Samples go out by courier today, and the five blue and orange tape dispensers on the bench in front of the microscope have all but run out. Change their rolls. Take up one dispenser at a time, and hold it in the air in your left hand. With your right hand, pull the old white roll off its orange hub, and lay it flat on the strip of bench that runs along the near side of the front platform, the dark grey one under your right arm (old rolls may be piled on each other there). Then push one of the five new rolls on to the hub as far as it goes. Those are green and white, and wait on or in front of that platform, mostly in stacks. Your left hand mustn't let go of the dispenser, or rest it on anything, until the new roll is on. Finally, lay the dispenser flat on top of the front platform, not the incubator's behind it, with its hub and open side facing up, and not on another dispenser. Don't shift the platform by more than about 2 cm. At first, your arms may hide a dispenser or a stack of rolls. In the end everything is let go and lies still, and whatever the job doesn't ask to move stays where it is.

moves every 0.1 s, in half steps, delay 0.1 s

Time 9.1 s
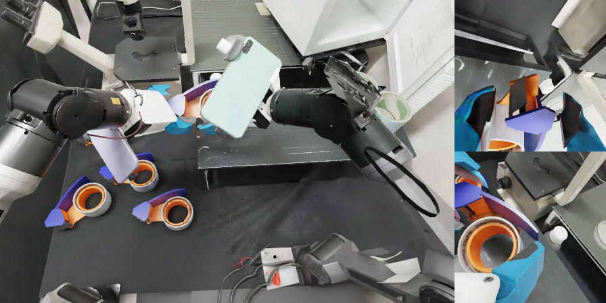C562 R501615339447563556550469581110 L481620340531574560439467572061

hold
R497500501501502503460
R498498499501502503460
R498498499501502503463
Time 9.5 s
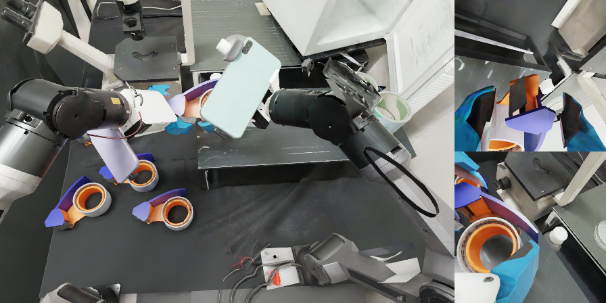C562 R501615339447563557551470581086 L481620340530574560439467572061

R501498498500500500472
R503498499500500500472
R503498499500500500472
R502486494
R500474490
R500446478
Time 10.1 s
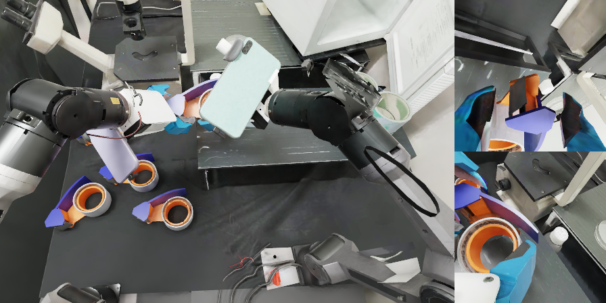C562 R501614339447563557551471581086 L481620340530574560439467572061

R500422471
R507418458501498498490
R512422447
R524462422501492496490
